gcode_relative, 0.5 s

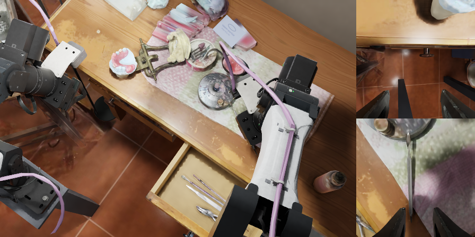R 376 -136 71, 11 17 -98, 88 -47 2, 26. L 222 240 58, 37 -17 -91, 0 -98 19, 50. Camera 92 -133 887, 24 16 -96, 56 -83 0

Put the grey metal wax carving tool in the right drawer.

T1 G91 G1 X-0.9 Y-0.6 Z-19.5 A0.0 B-0.1 C-0.1 S25.6
T2 G91 G1 X0.0 Y0.0 Z0.0 A0.0 B0.0 C0.0 S50.5
